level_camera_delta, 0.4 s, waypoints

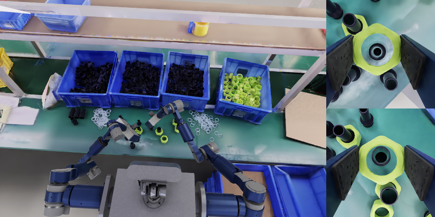R -46 1127 635, -29 91 28, 69 0 72, 48. L -144 1142 554, 30 91 27, 66 1 -75, 47. Camera 1246, 2 84 55, 100 -3 0

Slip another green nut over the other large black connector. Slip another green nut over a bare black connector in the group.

R498506502500500500494 L498506500500502500495
